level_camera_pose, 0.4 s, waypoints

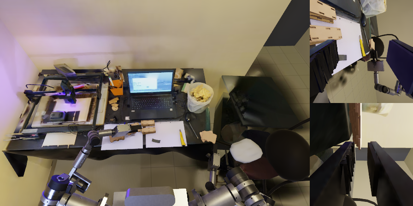R 443 1246 468, 25 2 97, 0 -100 2, 16. L -108 1102 539, 86 39 33, 44 -89 -13, 60. Camera 1263, 1 83 56, 100 -1 0
R611812367525502597500400502016 L473775385586539533544411487060

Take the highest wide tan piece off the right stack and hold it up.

R611811368525502597501400502015 L473775385586538533544411487060
